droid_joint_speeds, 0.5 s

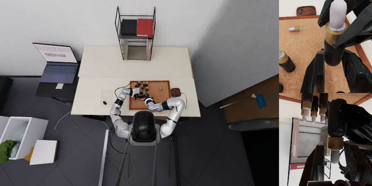R joints -107 -49 114 -40 -70 23 63, 305 -4 150, 80 31 -51, -39 92 -6, 25. L joints -53 36 -35 22 -30 11 -72, 304 -1 106, -8 -92 -38, -100 8 1, 22. Camera -28 23 1045, 36 2 -93, 1 -100 -1

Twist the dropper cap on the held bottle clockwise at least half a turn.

[-0.02, -0.44, 0.04, 0.11, -0.16, -0.43, -0.90, 0.51, 0.00, 0.00, 0.00, 0.00, 0.00, 0.00, 0.00, 1.00]
